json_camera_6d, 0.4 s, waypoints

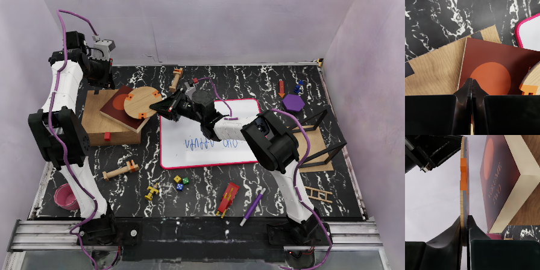R -169 -100 941, -89 -35 27, 9 46 88, 5. L -327 -180 979, 29 -6 96, 94 20 -27, 0. Camera 930, 1 -51 -86
{"right": {"position": [-0.169, -0.100, 0.941], "rotation": [0.439, -0.815, 0.377, 0.091, 0.458, 0.884], "gripper": 0.005}, "left": {"position": [-0.327, -0.180, 0.979], "rotation": [0.178, -0.977, -0.114, 0.941, 0.203, -0.272], "gripper": 0.000}}

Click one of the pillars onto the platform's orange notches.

{"right": {"position": [-0.164, -0.128, 0.923], "rotation": [0.619, -0.776, 0.118, 0.285, 0.362, 0.888], "gripper": 0.000}, "left": {"position": [-0.327, -0.137, 0.953], "rotation": [-0.189, -0.977, 0.096, 0.960, -0.204, -0.192], "gripper": 0.000}}
